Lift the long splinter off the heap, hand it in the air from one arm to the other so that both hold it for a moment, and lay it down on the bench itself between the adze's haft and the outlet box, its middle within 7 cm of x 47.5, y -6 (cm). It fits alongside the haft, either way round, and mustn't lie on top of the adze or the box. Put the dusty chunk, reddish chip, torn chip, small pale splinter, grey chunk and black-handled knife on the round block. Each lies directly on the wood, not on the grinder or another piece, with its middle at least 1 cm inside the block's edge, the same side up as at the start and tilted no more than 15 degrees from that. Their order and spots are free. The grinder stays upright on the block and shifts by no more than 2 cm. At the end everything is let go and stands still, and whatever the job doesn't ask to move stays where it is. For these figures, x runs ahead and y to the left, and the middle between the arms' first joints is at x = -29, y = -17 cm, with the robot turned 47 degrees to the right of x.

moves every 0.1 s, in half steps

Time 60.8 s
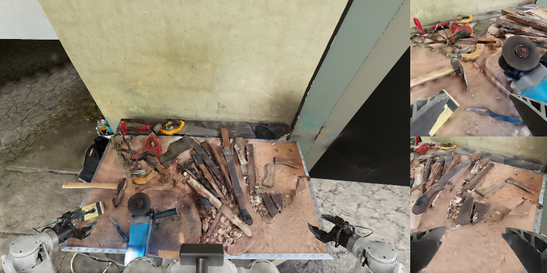C550 R628738329462560571588501547079e605717226 L372738332538560570587501451079e395722228

R499500503e503498501
R494498513499494498500e509494510
R483496526498488494500e519488519
R475494540497482490500e526480529
R466496549498476486500e534474539
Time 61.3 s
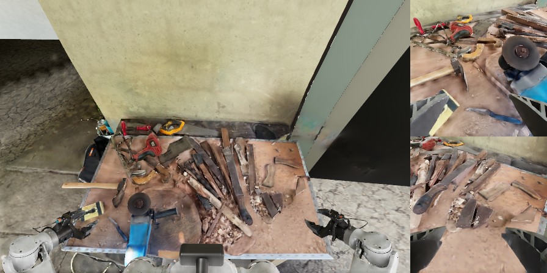C550 R624737335458562566583497555079e609714230 L372738332538560570587501451079e395722228

R456496559497472484500e537468549
R445498564494468483500e541460560
R434500570494462481500e543454572
R422504572494458481500e540450584
R414508570493456479500e534446592
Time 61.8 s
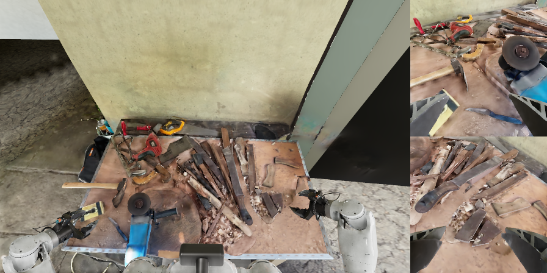C550 R608736353451572549560488579079e618703248 L372738332538560570587501451079e395722228

R404514567491454478500e527444601
R394520562491450478500e517442610
R387526554492448475500e506442614
R383534542490448476500e494442616
R380542533490446476500e480444620
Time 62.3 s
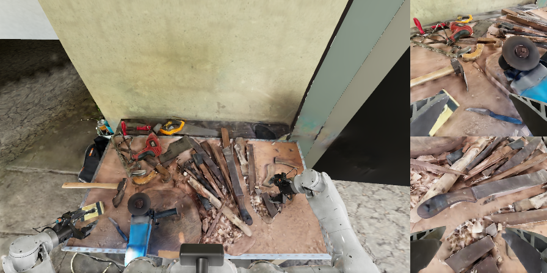C550 R580743366452585520516486598079e620689276 L372738332538560570587501451079e395722228

R382542524490446476500e468444620
R380544514490446476500e454448618
R385552502490446476500e442454613
R391556489490448476500e432460606
R399558480488450477500e423464599
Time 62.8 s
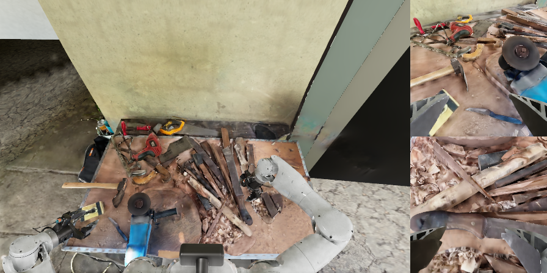C550 R550755368468595493467496594079e606677305 L372738332538560570587501451079e395722228

R407558472489450478500e416470591
R416558468491452478500e413476581
R425554463491456480500e412482571
R435552462490458482500e412486560
R445548461491462484500e415490549
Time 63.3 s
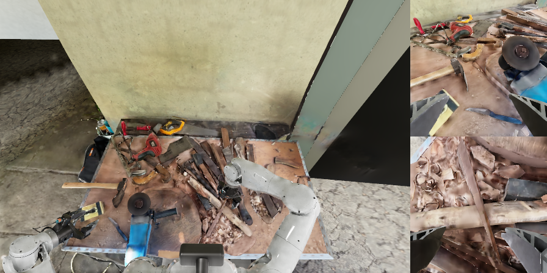C550 R531769359492597476433512573079e585671323 L372738332538560570587501451079e395722228

R455542464493466485500e421494541
R462536466493470485500e430498531
R470532472494474487500e438500524
R477526476495480491500e451500516
R486518482498486494500e467498509
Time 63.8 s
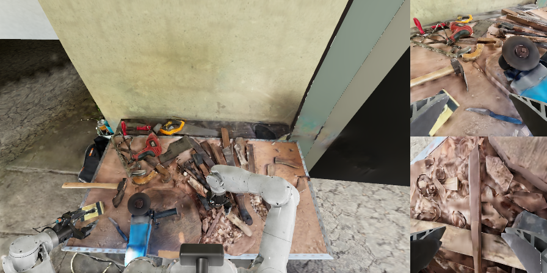C550 R523776353507596472420522556079e569671330 L372738332538560570587501451079e395722228

R492510490499492496500e480498504
R498504494e492500502
hold
hold
hold
hold
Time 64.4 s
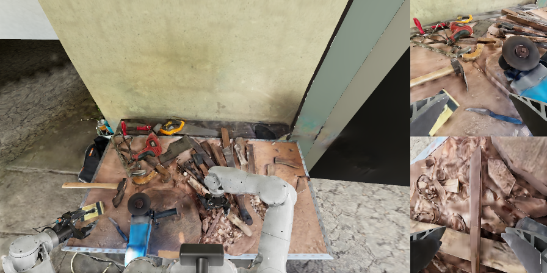C550 R522777351509595471419524553079e565671331 L372738332538560570587501451079e395722228

R499504503496502487460
R497506505491504471460
R491510505489504466462
R494512506489504468481e392520512
R498520501494502483493e423504502
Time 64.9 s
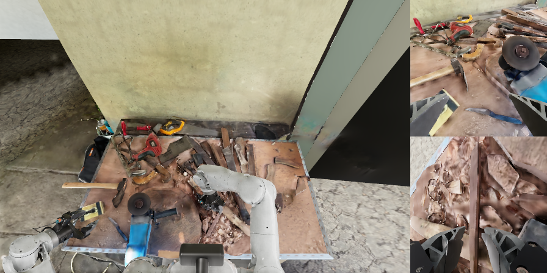C550 R521779351529588463428546552028e550674334 L372738332538560570587501451079e395722228

R510524499500500494500
R513520494
R508516493e480492498
R506512494e475488495
R507502502503498495472
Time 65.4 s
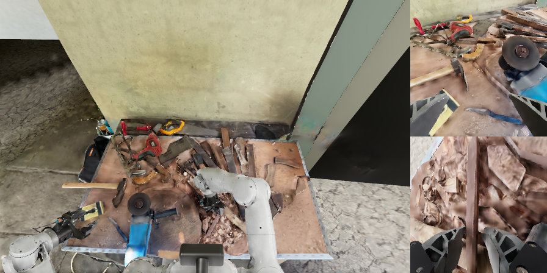C550 R523784350530588462429547553020e544674334 L372738332538560570587501451079e395722228

R503500501501500497472
R500498500500500500487
R500500500500500500490
R499500503500500500490
R501498502500500500490
R500488500
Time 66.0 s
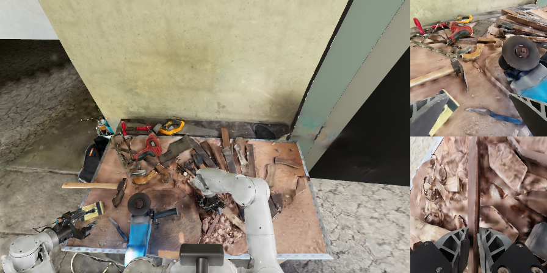C550 R523783350531587463429548552010e543673333 L372738332538560570587501451079e395722228

R500476500
R499468503
R499472503e490470489
R496474506502502508490e498466488
R497472511504504511490
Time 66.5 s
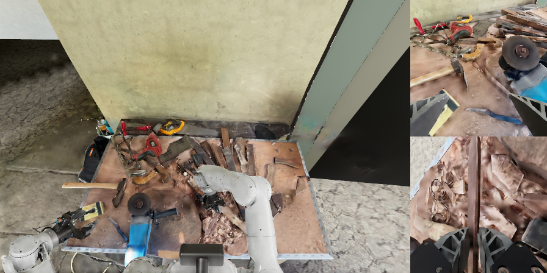C550 R522778350529588463429546553011e543668332 L372738332538560570587501451079e395722228

R497470511502508514490
R495472510503508516490
R496478506504504511490
R494476506503504510490e513476489
R492474507502506514490e515476489
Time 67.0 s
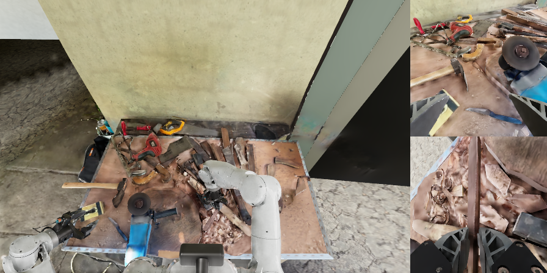C550 R520771352515592464427535558011e550662329 L372738332538560570587501451079e395722228

R496470514502506514490
R497470511502506514490
R496478508504504511490
R494478506504504511490
R492474507502506514490
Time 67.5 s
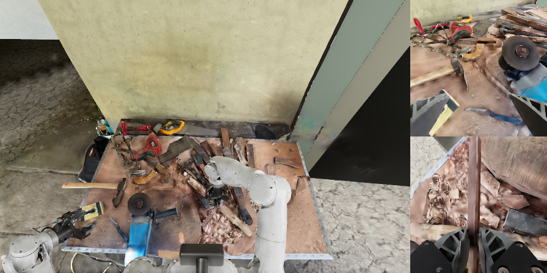C550 R519765355502594465426525563011e556657327 L372738332538560570587501451079e395722228

R493470511503506516490
R493470511503506516490
R494478508501504510490
R494478508501504510490
R492474507502506514490
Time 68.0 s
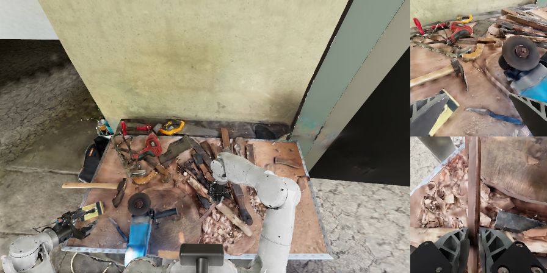C550 R517759357490594467427515567011e563655324 L372738332538560570587501451079e395722228

R493470511505508515490
R492470509503506516490
R494478506502504512490
R497490505
hold
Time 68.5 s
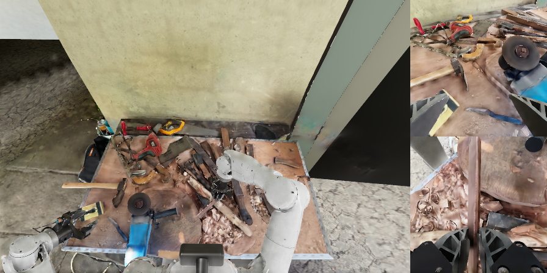C550 R516754358480593470429507570011e568654322 L372738332538560570587501451079e395722229

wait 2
L501498504501502502500e497498503
L504496518500508513500e489492510
L510490537500516525500e478482522
L518482555501524535500e468472531
L527476571504532545500e461464542
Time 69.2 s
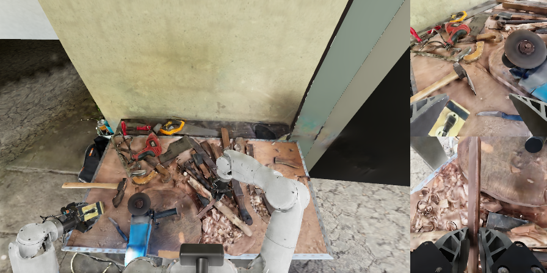C550 R516754358480593470429507570011e568654322 L374736341534567566578519441079e390717234

L541472586507540554500e459458553
L559466597509548560500e456450565
L580462604513558565500e458442577
L602460608515566567500e461436588
L629462605516570568500e470432596
